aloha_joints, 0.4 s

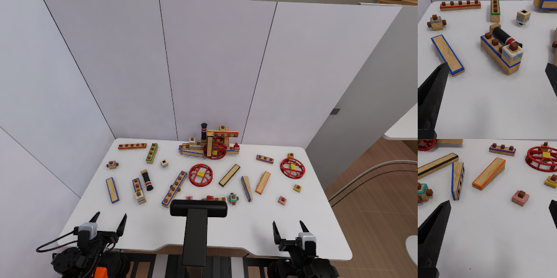R joints 1 9 -10 8 2 -1, 128 -325 136, 99 3 -16, 3 -100 2, 97. L joints -1 10 -11 7 1 0, 131 329 139, 98 -2 -18, -2 -100 0, 97. Camera -100 -13 808, 70 -1 -72, 3 -100 4
[-0.019, 0.173, -0.185, 0.128, 0.017, 0.006, 1.00, 0.009, 0.155, -0.176, 0.138, 0.027, -0.018, 1.00]

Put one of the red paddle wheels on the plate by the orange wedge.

[-0.022, 0.607, -0.524, 0.347, 0.013, 0.011, 1.00, 0.002, 0.589, -0.520, 0.359, 0.027, -0.014, 1.00]
